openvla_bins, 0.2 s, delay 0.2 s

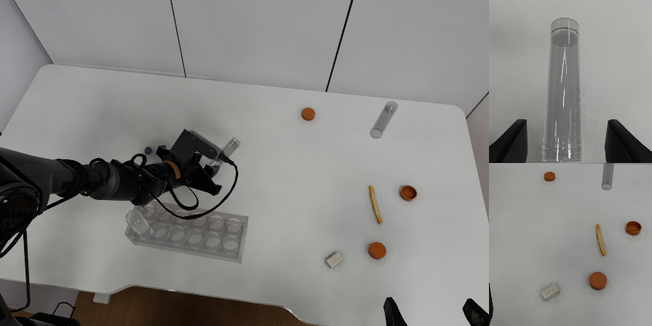R 242 190 453, -1 -51 86, 100 3 3, 100. L -87 3 794, 44 -15 89, 79 53 -30, 45. Camera 749, 0 -50 -87

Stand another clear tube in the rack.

128 128 128 128 128 128 255 131 130 138 128 128 128 118
